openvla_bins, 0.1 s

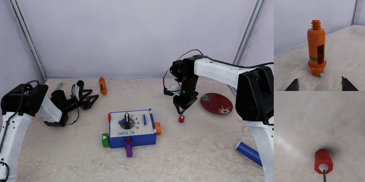R 209 86 814, 1 77 64, 70 -46 54, 42. L -233 15 957, 74 -42 52, 67 46 -58, 57. Camera 665, 0 -77 -64

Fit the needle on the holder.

128 129 130 128 128 128 112 130 126 129 129 128 129 155
